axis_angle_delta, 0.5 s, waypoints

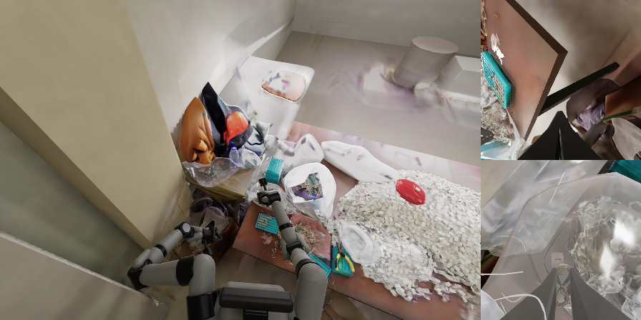R 616 -59 72, 52 17 -84, 34 -94 1, 12. L 344 175 55, 12 -70 -70, -11 69 -71, 0. Camera -72 33 1257, 63 4 -77, 6 -100 0

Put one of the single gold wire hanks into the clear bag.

right position: 1.6 1.0 -2.3; rotation: 0.73 -0.11 0.67 1.1; gripper: 0.7
left position: 0.0 0.0 0.0; rotation: 0.78 -0.52 -0.34 0.1
